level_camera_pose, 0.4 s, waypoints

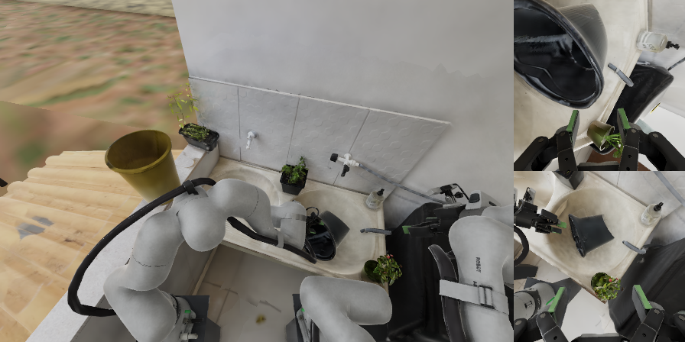R 524 633 315, -14 89 44, 96 0 30, 91. L 302 957 468, 78 61 13, 54 -77 34, 57. Camera 1072, 0 75 66, 100 0 0
R631658329486589544596500530091 L576739367578561513554423534057

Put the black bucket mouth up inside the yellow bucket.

L582749370576563515555425538056
